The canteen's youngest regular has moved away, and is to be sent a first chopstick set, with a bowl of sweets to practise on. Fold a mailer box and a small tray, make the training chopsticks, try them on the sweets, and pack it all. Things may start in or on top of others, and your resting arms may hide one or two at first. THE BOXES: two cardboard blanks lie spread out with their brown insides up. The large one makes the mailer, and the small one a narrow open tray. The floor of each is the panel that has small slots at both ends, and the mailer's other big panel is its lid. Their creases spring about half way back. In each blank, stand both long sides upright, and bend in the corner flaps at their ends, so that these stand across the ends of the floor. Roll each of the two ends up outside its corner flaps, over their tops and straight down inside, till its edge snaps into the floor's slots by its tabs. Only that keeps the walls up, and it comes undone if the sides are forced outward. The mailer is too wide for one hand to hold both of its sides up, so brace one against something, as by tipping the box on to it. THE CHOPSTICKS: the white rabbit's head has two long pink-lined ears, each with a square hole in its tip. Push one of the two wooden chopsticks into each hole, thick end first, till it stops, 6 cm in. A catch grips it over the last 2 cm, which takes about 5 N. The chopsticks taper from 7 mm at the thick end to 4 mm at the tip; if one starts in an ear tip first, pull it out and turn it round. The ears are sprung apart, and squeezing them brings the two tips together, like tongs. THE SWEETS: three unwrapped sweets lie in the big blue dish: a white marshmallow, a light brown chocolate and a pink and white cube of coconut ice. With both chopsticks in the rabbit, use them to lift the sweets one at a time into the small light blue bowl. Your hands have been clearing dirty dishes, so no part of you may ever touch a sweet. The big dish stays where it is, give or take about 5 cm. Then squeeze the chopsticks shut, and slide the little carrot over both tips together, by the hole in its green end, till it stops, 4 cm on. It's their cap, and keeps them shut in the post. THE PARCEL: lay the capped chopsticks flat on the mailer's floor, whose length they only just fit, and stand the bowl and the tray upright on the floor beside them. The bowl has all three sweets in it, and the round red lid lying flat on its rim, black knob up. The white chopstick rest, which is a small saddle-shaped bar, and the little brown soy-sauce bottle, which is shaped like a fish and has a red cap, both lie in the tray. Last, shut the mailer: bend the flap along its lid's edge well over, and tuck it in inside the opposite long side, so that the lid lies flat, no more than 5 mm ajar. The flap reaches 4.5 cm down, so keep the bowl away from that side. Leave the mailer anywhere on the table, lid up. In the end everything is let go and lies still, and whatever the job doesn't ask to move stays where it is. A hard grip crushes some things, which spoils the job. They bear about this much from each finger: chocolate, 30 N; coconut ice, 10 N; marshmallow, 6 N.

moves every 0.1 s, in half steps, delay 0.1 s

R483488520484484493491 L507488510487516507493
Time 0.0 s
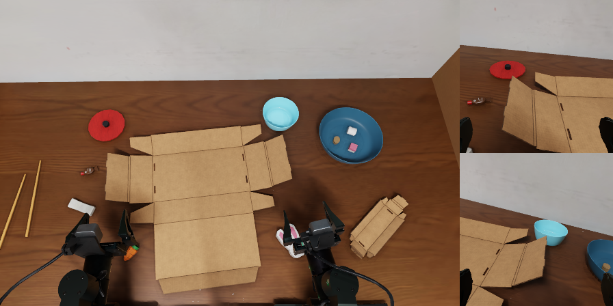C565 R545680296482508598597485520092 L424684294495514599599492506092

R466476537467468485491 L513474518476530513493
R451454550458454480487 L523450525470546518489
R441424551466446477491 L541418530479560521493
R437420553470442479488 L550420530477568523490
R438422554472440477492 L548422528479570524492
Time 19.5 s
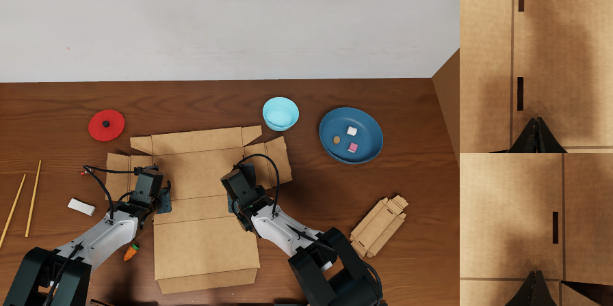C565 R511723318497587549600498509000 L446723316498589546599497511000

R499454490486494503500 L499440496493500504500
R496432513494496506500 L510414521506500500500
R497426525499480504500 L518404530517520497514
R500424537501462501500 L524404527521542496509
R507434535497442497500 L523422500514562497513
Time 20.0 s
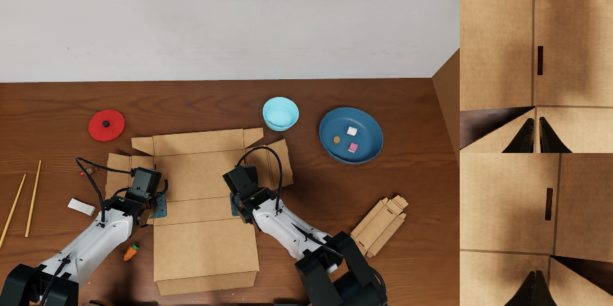C565 R514720313499594534599496514000 L444717309495594535600502508007

R513446527493428493500 L524436484511576497507
R514454523490418493500 L527446473510584499514
R514462520489414492500 L525456460507588499510
R517472520487412490500 L525462455504588499513
R518480518486410489500 L527460456506590500509
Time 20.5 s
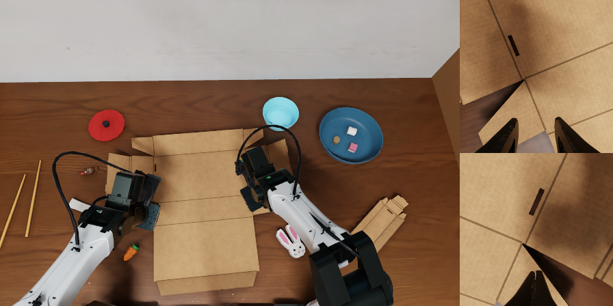C565 R521715315496598520585493552000 L445708302511594533594501465028

R521482518486410489500 L528458457507590499514
R523480520487410490500 L527456459510590496510
R526480520486410492500 L527452465511590494514
R528482520486410492500 L527446470514590494510
R516484521493434496500 L527442476517590491514
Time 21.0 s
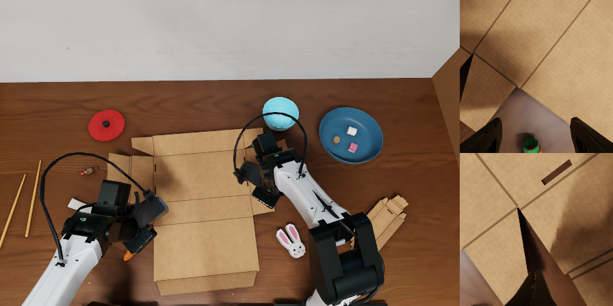C565 R528715314500600501548499588000 L446706287524596514564495424051

R504484521501458499500 L527438482520590491509
R499482518504478501500 L525440480521590490513
R497480517504488501500 L524442479521590490510
R497480517504494501500 L521450496521566490505
R497482517504496501500 L520460517521540490500
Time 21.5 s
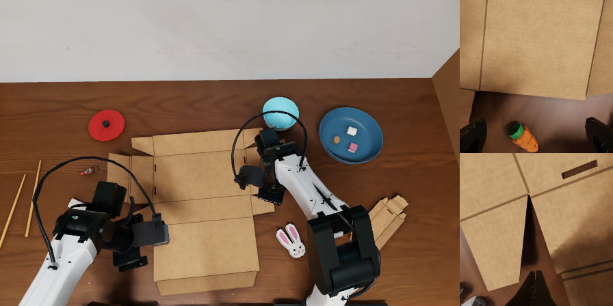C565 R529715315501600498528502596000 L448701276530595497518491402071

R499484516504496501500 L518466524520522491500
R499484516504496501500 L517470523517512491500
R499484516 L516470521514508491500
R499484516 L516470521513506493500
R499484516 L516470521513504493500
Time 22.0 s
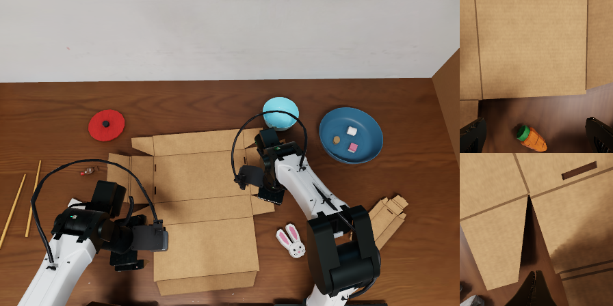C565 R529715315501600498527502596000 L448700275531595496506494400071

R499486513 L516470521513504493500
R501492507 L516470521513504493500
R501496504 L516470521513504493500
R501496501 L516470521513504493500
R501496501 L516470521513504493500
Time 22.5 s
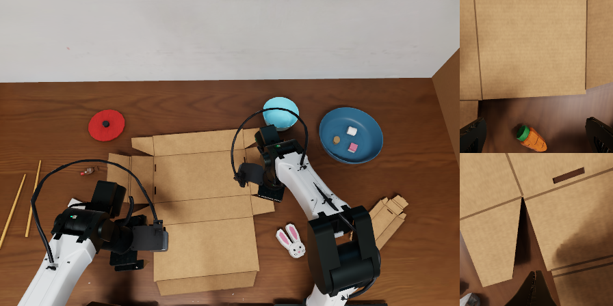C565 R529714317501600499526501597000 L448699276531595497506495400071

L513478518510502493500
L510486510507502496500
R500496503 L506494506
R500496503 L504494504
L503496503
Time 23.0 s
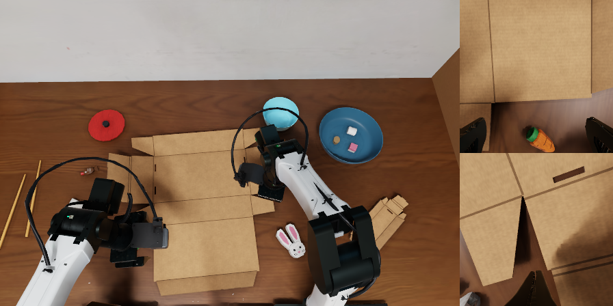C565 R529713317501600499526501597000 L450696278534594500505498400071

L504496504
L504496504
L503496503
L503496503
L503496503
L503496503
L503496503
L503496503
R500512500 L503496503
R500526500 L503498503
R501538496 L501498504
R504550487
R504556476493502499500
R504554473492500497500
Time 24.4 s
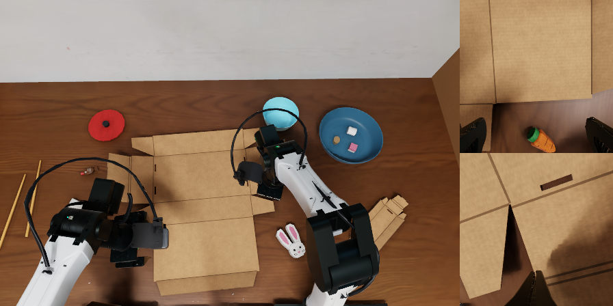C565 R529716319500600502526498596000 L450696278534594501505499400071

R500540463493500499500
R493530453493500499500
R487520448494500497500
R483508452
R484498465
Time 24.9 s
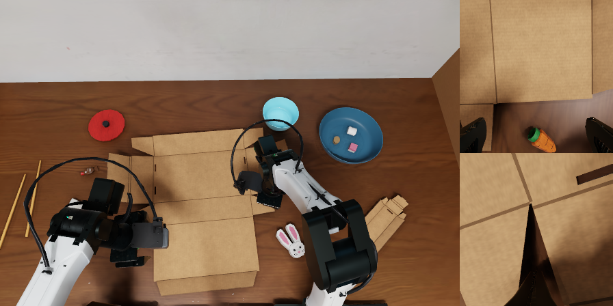C565 R529723313501600498526502597000 L450696278534594501505499400071

R486492469
R487494470
R484496468
R487496473
R489496475
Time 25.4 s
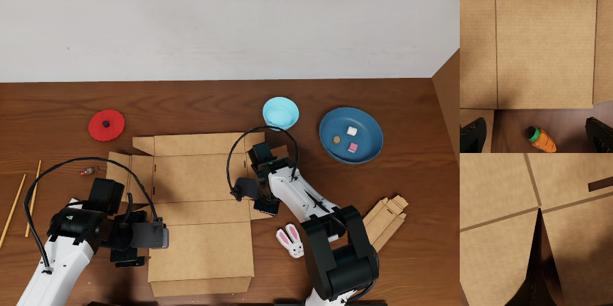C565 R527723309502600498526501597000 L450696278534594501505499400071

R490496473
R487496470
R487496470
R489496475
R491496480
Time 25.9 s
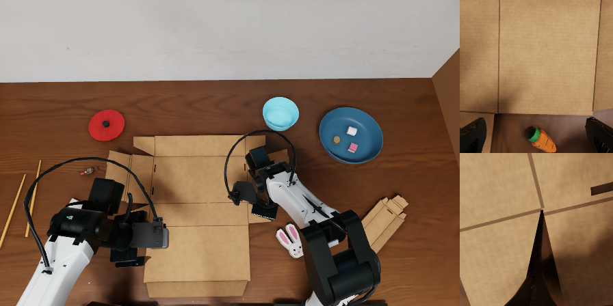C565 R526723306502600498526501597000 L450696278534594501505499400071

R494496483
R496498484
R494496486
R494496486
R494496486
R494496486
R494498486
R496498490
